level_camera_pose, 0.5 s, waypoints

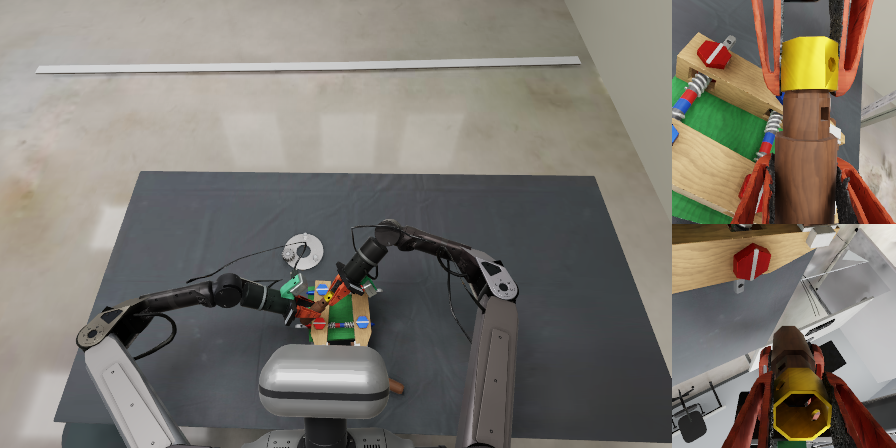R -28 961 330, -61 58 -54, 26 -50 -83, 26. L -73 988 302, 86 51 -5, 23 -48 -85, 29. Camera 1212, -1 87 50, 100 2 0
R493740333439558446526450417026 L482747326586551495523452415029

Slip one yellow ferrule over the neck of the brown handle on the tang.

R492741332438558447525451417000 L482747326586551495523452415000
